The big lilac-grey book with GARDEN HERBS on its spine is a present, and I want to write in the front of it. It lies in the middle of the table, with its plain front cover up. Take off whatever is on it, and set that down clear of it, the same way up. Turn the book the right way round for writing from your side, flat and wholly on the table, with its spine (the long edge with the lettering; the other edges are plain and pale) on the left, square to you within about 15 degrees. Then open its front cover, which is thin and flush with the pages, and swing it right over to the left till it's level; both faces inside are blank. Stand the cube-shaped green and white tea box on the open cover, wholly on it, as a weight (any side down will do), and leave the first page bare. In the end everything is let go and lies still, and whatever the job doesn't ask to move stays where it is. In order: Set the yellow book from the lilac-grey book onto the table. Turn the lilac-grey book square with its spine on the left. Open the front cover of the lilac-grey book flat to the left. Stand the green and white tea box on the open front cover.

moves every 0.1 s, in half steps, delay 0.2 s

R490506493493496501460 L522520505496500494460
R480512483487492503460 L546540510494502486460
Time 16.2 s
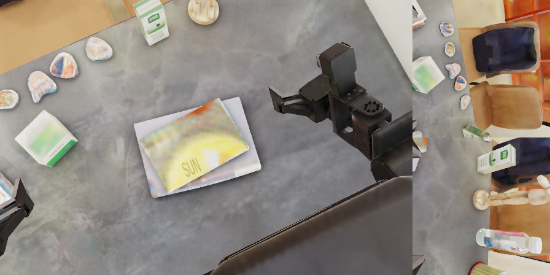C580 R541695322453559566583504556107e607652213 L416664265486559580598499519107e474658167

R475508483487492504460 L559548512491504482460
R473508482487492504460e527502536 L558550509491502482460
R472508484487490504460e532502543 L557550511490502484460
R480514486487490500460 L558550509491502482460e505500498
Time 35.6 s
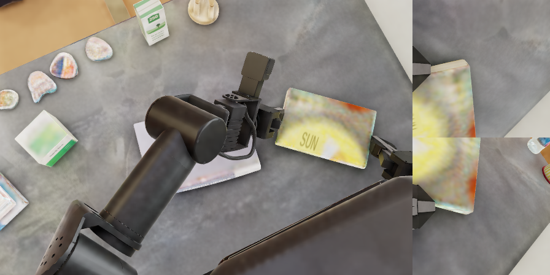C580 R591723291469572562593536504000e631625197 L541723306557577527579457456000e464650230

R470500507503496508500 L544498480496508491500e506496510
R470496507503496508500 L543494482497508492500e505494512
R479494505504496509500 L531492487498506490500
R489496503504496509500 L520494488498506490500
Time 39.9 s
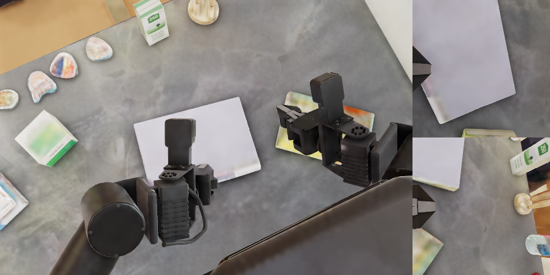C580 R538711306457574552587519546000e624647225 L500711273522591535598478496000e439651191

R453494535494498495500 L474504471497490505500
R448508536486498488500 L462504465498486508500
R436498546487500491500 L459506457495486509500
R452494536493500496500 L471506469496492507500
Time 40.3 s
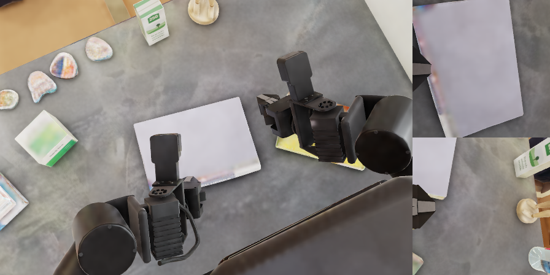C580 R529712312462581544587516547000e612655235 L492712266514593535599484504000e437649184

R462496530493500496500e460508552 L479504476498494504500
R469504525492500494500e466504554 L477504479498492504500
R468500527494498495500 L478504477497492505500e502496474
R473500518494498495500 L482502482498494504500e505498478
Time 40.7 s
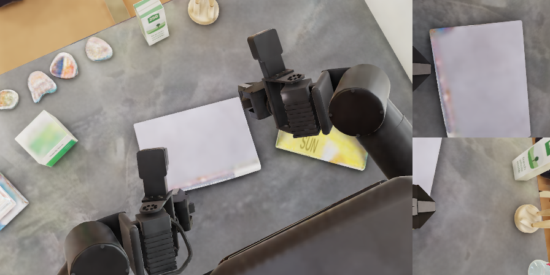C580 R520712318466586538588515545000e599660246 L486713261508594534599488511000e435646178

R477500515 L488502485498496504500
R482500513496500498500e498494539 L489504486
R485502508e508490542 L492502489499496502500
R494502512498500495500 L493502492
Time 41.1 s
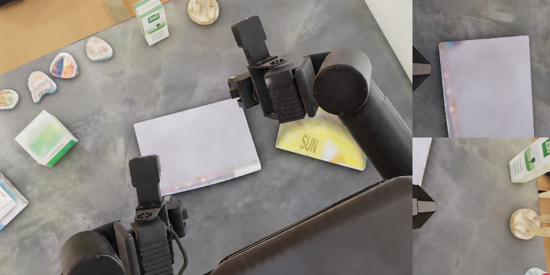C580 R515712321468588534588514546000e593660253 L483713257504594533599491514000e435645174

R491502509 L495502493
R487500507 L494502495499498502500
R488502505498500499500e502492528 L492502494
R489502503e507490530 L496500495500496500500
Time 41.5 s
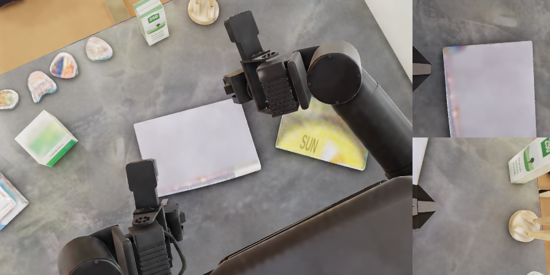C580 R513713323470589533588513545000e593659258 L481713256502595532598492516000e435644173

R501502507
hold
hold
hold
